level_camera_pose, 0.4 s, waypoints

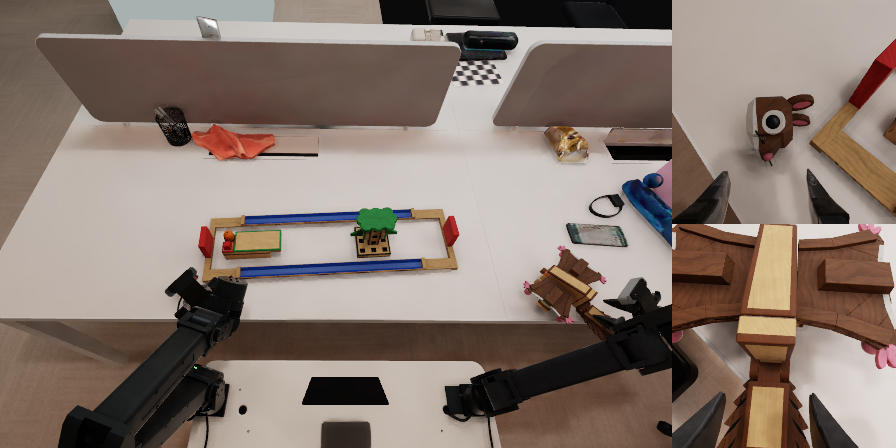R 676 840 287, -46 71 53, 74 -1 67, 49. L -326 844 314, -62 58 53, 63 -3 77, 49. Camera 915, 2 85 53, 100 -2 0
R669710322454571553574499567049 L418711329438558553563497577049

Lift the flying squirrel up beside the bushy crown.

R660724332455571554576500565050 L419711329438558553563497577050
